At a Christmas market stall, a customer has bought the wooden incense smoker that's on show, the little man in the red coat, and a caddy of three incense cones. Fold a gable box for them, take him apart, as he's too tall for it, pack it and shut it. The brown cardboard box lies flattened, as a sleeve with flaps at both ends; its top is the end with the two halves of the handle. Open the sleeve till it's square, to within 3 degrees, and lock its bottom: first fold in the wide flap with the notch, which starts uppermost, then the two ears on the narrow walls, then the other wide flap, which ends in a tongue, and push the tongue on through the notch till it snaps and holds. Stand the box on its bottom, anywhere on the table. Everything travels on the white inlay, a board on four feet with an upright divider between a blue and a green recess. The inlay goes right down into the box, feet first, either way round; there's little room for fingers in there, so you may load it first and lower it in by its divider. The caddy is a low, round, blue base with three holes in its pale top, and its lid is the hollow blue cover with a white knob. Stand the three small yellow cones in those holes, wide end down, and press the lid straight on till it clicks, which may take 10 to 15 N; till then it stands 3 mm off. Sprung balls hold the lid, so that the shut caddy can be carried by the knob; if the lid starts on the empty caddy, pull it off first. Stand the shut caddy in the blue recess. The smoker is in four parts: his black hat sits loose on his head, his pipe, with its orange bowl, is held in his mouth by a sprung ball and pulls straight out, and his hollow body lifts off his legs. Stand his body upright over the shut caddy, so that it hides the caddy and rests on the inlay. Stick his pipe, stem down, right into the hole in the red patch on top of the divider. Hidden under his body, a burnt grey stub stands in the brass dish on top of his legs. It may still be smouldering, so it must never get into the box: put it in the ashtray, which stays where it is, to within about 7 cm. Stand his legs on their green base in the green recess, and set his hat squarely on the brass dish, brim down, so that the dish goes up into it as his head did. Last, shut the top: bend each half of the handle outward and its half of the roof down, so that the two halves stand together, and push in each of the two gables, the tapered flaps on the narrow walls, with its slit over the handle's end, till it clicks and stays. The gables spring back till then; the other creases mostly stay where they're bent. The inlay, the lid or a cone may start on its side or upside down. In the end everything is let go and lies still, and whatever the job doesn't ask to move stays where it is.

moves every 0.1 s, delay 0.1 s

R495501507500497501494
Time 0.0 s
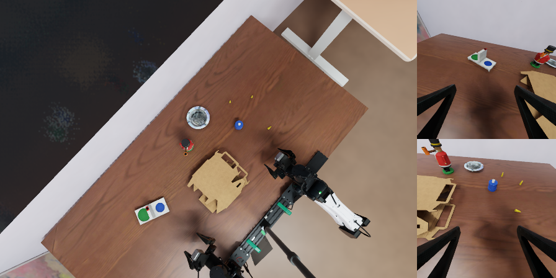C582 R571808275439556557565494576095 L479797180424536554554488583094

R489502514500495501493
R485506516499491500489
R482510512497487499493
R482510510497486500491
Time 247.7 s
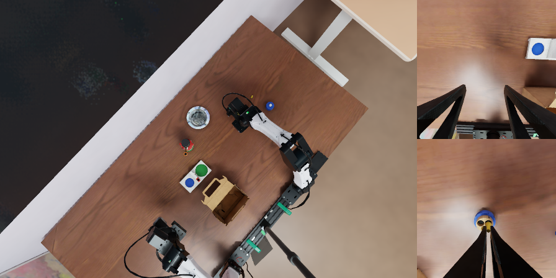C582 R538827317494600504573501568008 L457790195481597515567502574061

R498511503
R498511503
R498511503
R498511502
R499510502
R499509501
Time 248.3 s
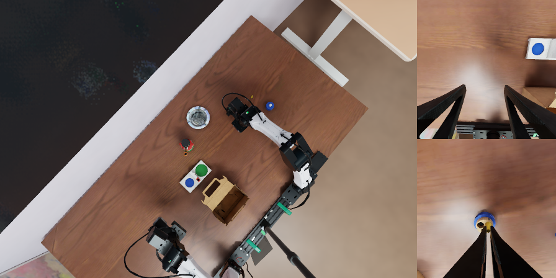C582 R537827318494600505573501568008 L457790195481597515567502574061

R500509500
R501509499
R503508497
R503508497
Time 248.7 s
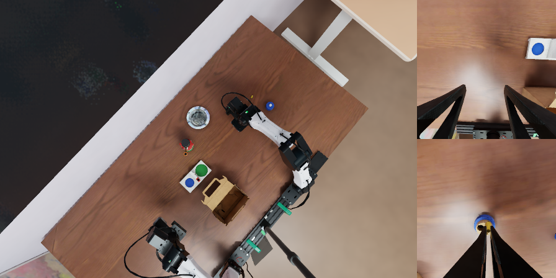C582 R537827319493600506573501568008 L457790195481597515567502574061

R503508497
R503508497
R503504496
R503501496
R503498496499500499500
R504496496
R505496495
R505496494
R505496494
R505496494
R506496494
R505496494
R505496495
R504496496
R503496497
R501496499
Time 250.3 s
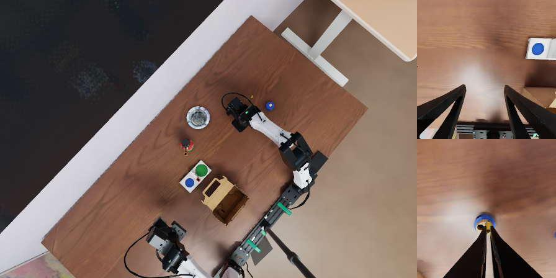C582 R537827318494600505573501568008 L457790195481597515567502574061

R501497500
R500497501
R499497501
R498497501
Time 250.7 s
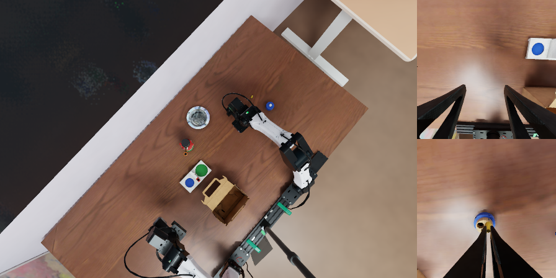C582 R538827317494600504573501568008 L457790195481597515567502574061

R498497501
R499497502
R499498502
R499498501
R499498501
R499499501
hold
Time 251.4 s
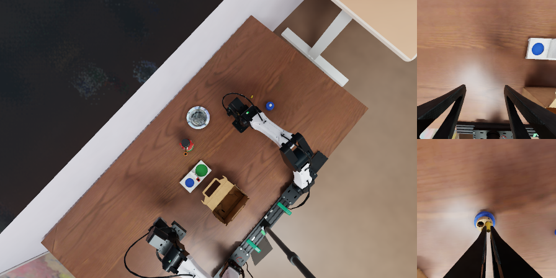C582 R538826317494600504573501568008 L457790195481597515567502574061

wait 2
R500500500499500499500
R501500499
R501501500
R500503500499500499500
R500504500
R500505500
R500506500498500499500
R501508499
R500509500
R500510499
R500510499
R499511499
R499512499
R499512500
R499512500
R499512500
R499512500
R499512500
R499511500
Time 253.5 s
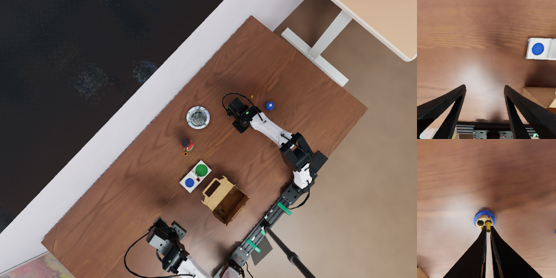C582 R539827316495600503573501568008 L457790195481597515567502574061

R499507500
R499504501
hold
hold
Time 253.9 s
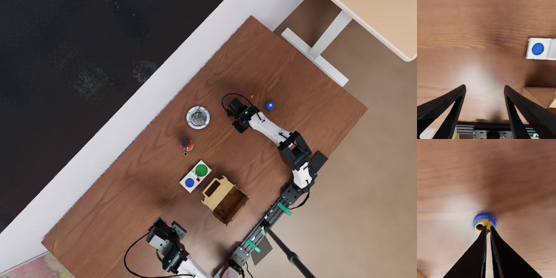C582 R539829316497600502573501568008 L457790195481597515567502574061

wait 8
R500494499
R500488499501500501500
R500480499503501502500
R501471500504501503500
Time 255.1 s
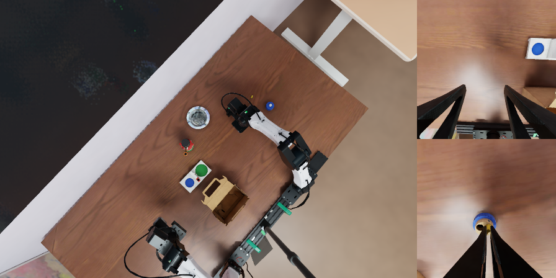C582 R538829317496600502573501568008 L457790195481597515567502574061

R504470506505502504505
R505469512506504505505
R510469524508507505510
R517469535509510506507
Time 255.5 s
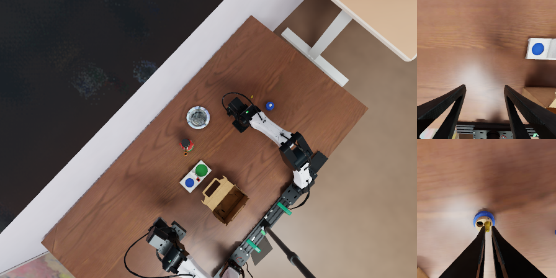C582 R539827317495600503574501568014 L457790195481597515567502574061

R516470536509510506500
R517473538510510507509
R516475540510509507509
R519477542510510506500
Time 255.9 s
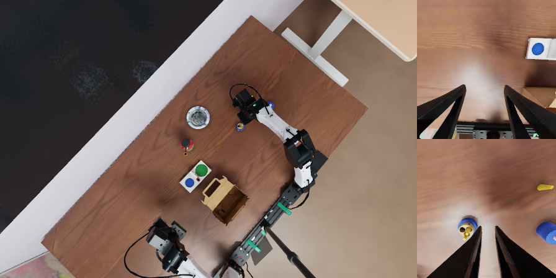C582 R544824328492599509580501560025 L457790195481597515567502574061

R514479532508508505500
R514487529507507504505
R513493527506507504505
R514496528506508503500
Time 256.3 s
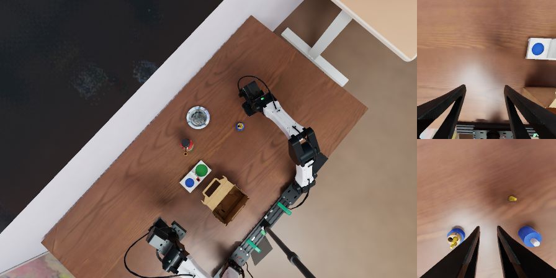C582 R548821339488598518585501553031 L457790195481597515567502574061

R515499525504507502500
R512500519503506502500
R508497514503505502500
R507496512503504502500
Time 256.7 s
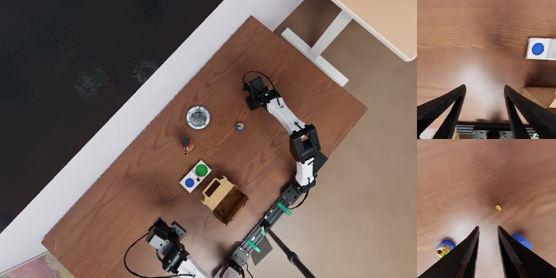C582 R552822346487596523587501548032 L457790195481597515567502574061

R507496511503504502500
R508498511502505501500
R508499510502505501500
R508499511502505501500
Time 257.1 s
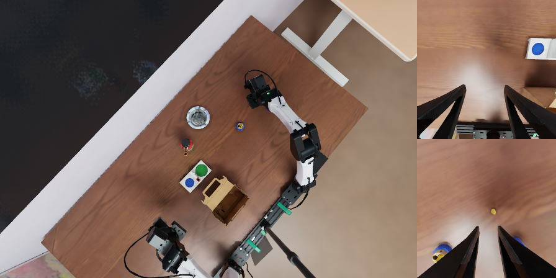C582 R553823349486596525588501547032 L457790195481597515567502574061

R508498511502505502500
R508497510502505502500
R506496507502504501500
R504495504501504501500
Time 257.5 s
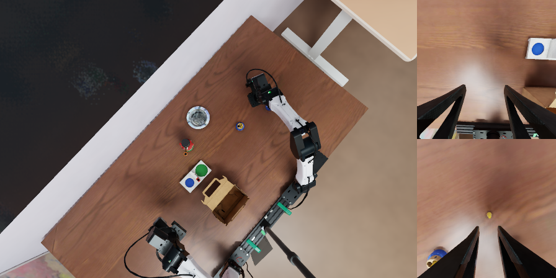C582 R555824351486595526589501545032 L457790195481597515567502574061

R503495503501503501500
R503495503501503501500
R503495503501503501500
R503495503501503501500
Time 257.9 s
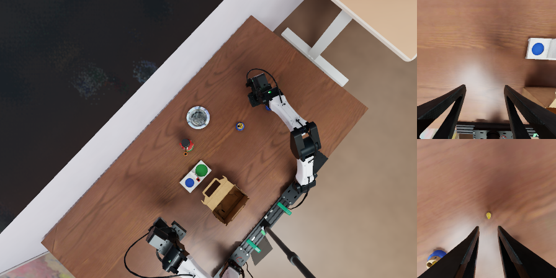C582 R555824352486595527590501544032 L457790195481597515567502574061

R502495503
R501495502
R500496501
R500496501
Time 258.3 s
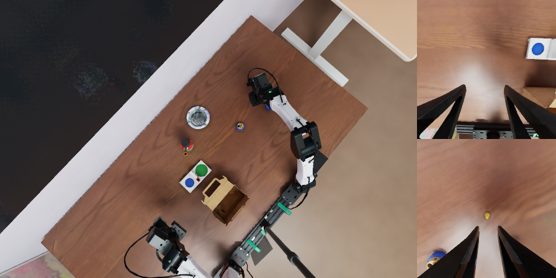C582 R555824352486595527591502542032 L457790195481597515567502574061

R500496501
R500496500
R500496500
R500496500
R500497500
R500497500
R500497500
R500497500
R500497500
R500497500
R500497500
hold
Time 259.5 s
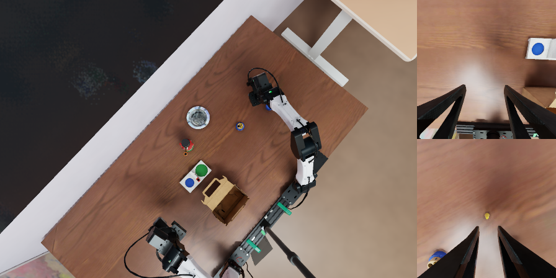C582 R555823352486595528591502542032 L457790195481597515567502574061

hold
hold
hold
R499508501
R498514502
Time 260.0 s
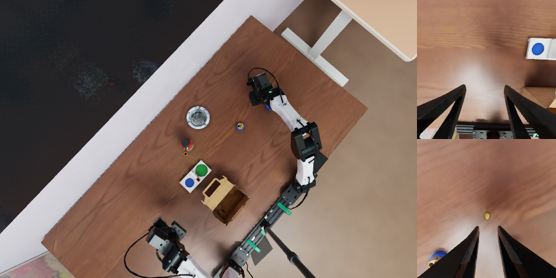C582 R555823352485595528591502542032 L457790195481597515567502574061

R499519501
R500521498497500498500
R502526495496500498493
R502529494495500497493
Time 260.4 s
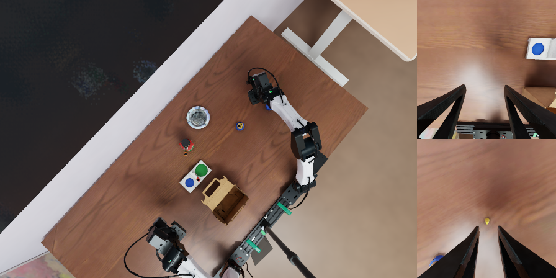C582 R554822355483593532591502542030 L457790195481597515567502574061

R502532493495500497500
R503536492494500497500
R503540491493500496500
R504543489492500496500
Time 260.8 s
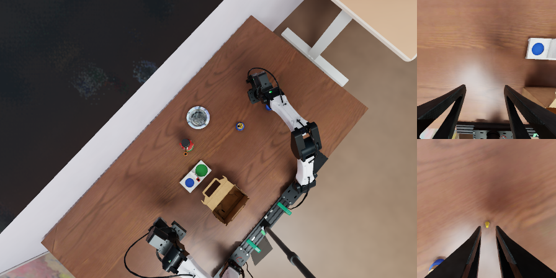C582 R553822357482592534591502542025 L457790195481597515567502574061

R504540489492500496500
R504535488493500496495
R504532488493500496495
R504531488493500496500
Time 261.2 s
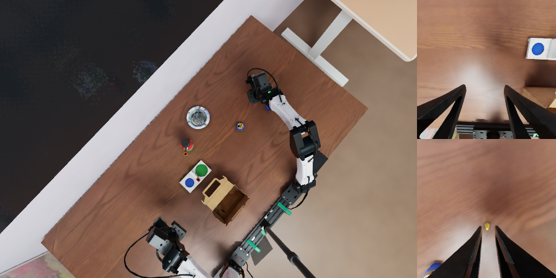C582 R553824357483593534591502542022 L457790195481597515567502574061

R504531488493500496500
R504531489493500496500
R503527490494500497500
R502516493496500498487
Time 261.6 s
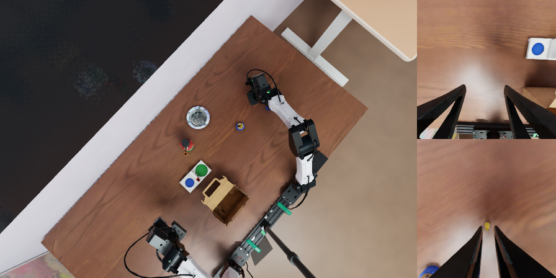C582 R554829355485594530591502542021 L457790195481597515567502574061

R500505497499500499487
R499499500500500500495
hold
hold
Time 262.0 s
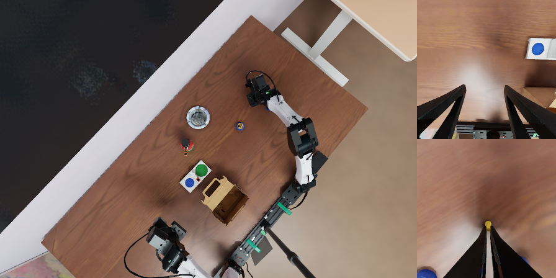C582 R555832354486595528591501542007 L457790195481597515567502574061

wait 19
R500499502
R500499501
R499499501
hold
R500496501
R500493501501500501500
R500489501502500501500
R500484501
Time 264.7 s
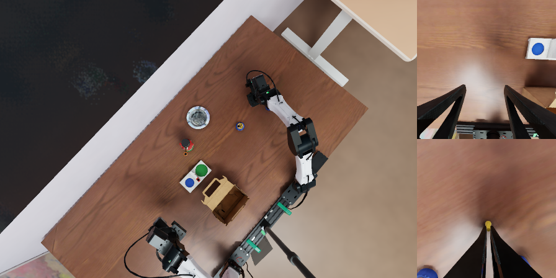C582 R555832354486595527591501542007 L457790195481597515567502574061

R499480501503500501500
R499475502505500502500
R497471500505497502500
R495468496504495502500
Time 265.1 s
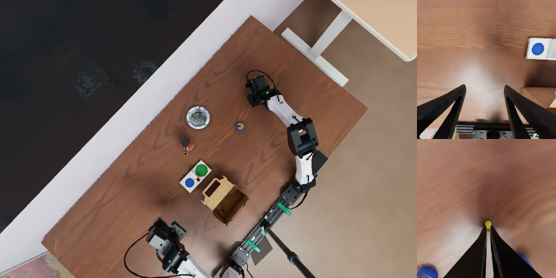C582 R555832353486596526591501542007 L457790195481597515567502574061

R491461486501488501500
R486456478500482500500
R479454473500476501500
R474455471501473502500
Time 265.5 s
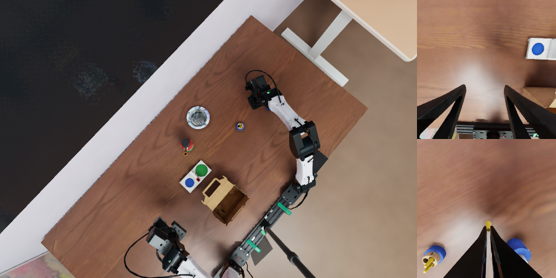C582 R555826347487597520587502550007 L457790195481597515567502574061

R480465480502479503500
R480473477501478503500
R481478471499476502500
R479481464497473501500
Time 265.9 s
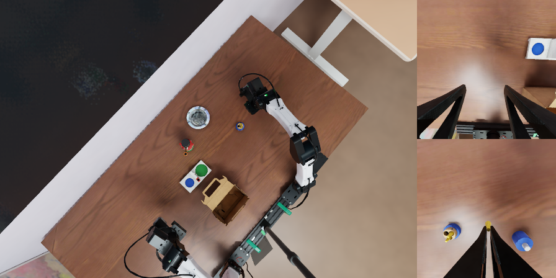C582 R549820338484598512574504567007 L457790195481597515567502574061

R475482460497471502500
R475486460497471502500
R478488463498472503500
R485488474499479503500
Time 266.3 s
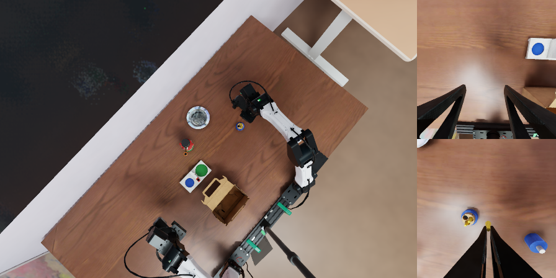C582 R542819326484599500554509584007 L457790195481597515567502574061

R489492476498480503500
R492494477498482502500
R492496478498482502500
R493497481498485502500
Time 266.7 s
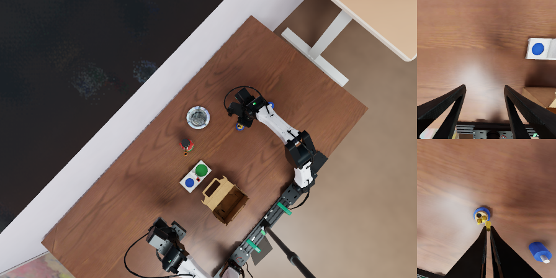C582 R539819320484599495538511592007 L457790195481597515567502574061

R496501485498490502500
R498504490499494502500
R500507490498496501500
R501510489498497501500
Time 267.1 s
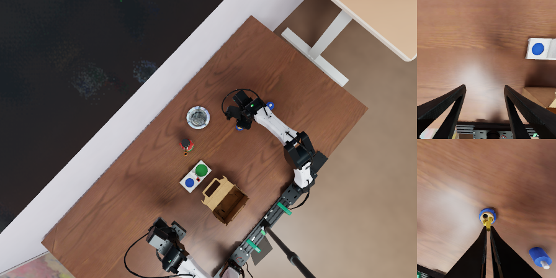C582 R537819317484598492530512595007 L457790195481597515567502574061

R501511490498497501500
R501512489498497500500
R501510490498497500500
R501508490498497500500
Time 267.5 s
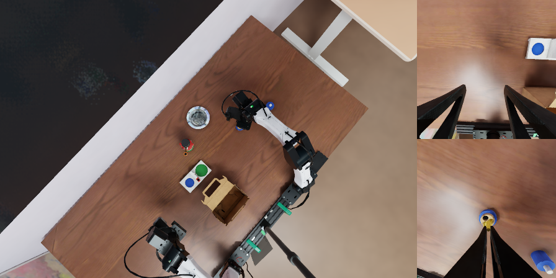C582 R537821317484598493530512595007 L457790195481597515567502574061

R502507491498498500500
R502507491498498500500
R502506491497498500500
R502506491497498500500
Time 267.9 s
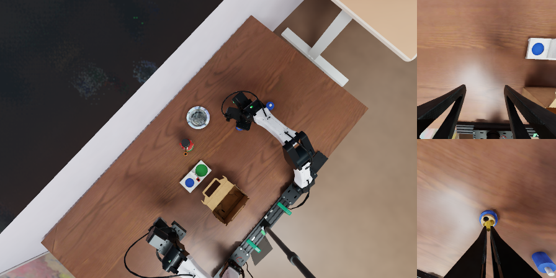C582 R537822316484598493529512595007 L457790195481597515567502574061

R501504493
R501502495
R500500497
hold
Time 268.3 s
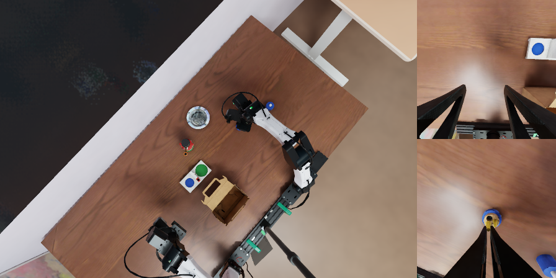C582 R537823314484598490528514595007 L457790195481597515567502574061

hold
hold
hold
R500498501
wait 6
R500500503
R500502506501501501500
R500502506
R500504504
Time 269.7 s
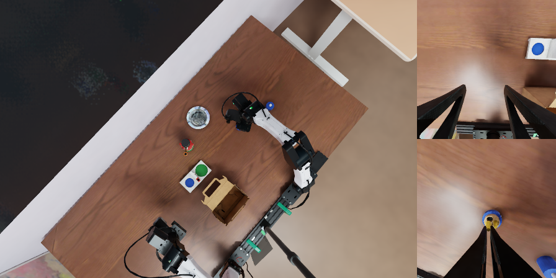C582 R537824315483598491527514595007 L457790195481597515567502574061

R500506502
R500507502
R501507501
R502507500
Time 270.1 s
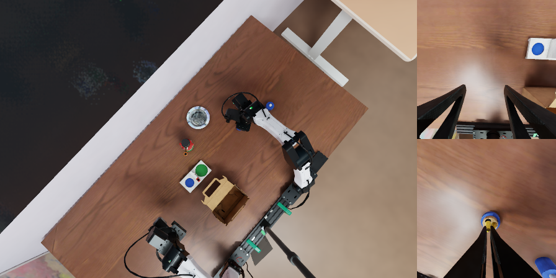C582 R536824315482598492527513595007 L457790195481597515567502574061

R502508500
R502508500
R502507500
R502507499
R502506500
R502504500
R501502500
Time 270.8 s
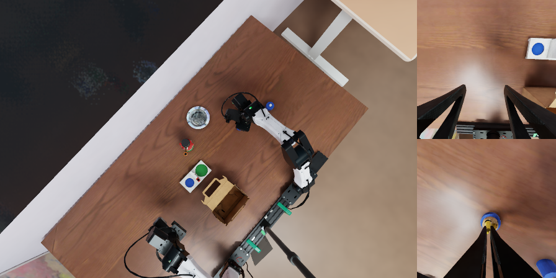C582 R536825315483598491527513595007 L457790195481597515567502574061

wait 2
R502501499500500499500
R504501498499500498500
R504503498
R503504498
R503505498498500498500
R503505498
